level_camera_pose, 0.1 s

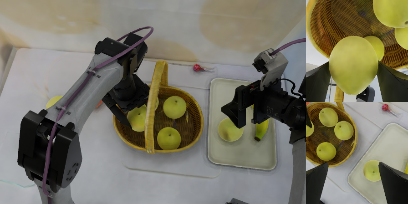R 221 619 274, -51 58 63, 84 18 51, 84. L -27 740 277, 13 98 -13, 79 -2 61, 70. Camera 864, 2 92 40, 100 -2 0
R555655318449558563584518551084 L493685319513598487579498561070

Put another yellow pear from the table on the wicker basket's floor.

R555655318449558563584519551085 L495688319514598484578499562055
